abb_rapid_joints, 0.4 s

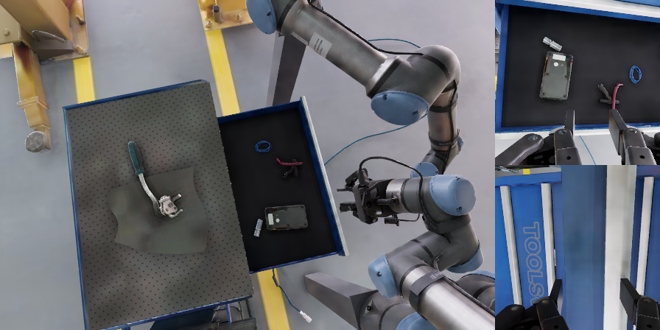R joints 37 -178 -56 -104 39 71, -50 160 -239, 97 0 -24, 24 0 97, 55. L joints -166 -84 -155 -13 110 -77, 36 144 97, 40 -20 -90, 1 -97 22, 34. Camera 314 215 995, -5 -23 -97, -98 21 0
T_ROB_R: MoveAbsJ [36.8,-178.2,-55.7,-103.7,39.0,71.2], vmax, fine, tool0;
T_ROB_R: g_MoveTo 55.2;
T_ROB_L: MoveAbsJ [-166.3,-84.1,-155.0,-12.9,109.7,-76.9], vmax, fine, tool0;
T_ROB_L: g_MoveTo 33.7;

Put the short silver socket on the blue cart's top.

T_ROB_R: MoveAbsJ [36.7,-180.4,-52.2,-108.2,38.3,73.6], vmax, fine, tool0;
T_ROB_R: g_MoveTo 55.4;
T_ROB_L: g_MoveTo 33.4;
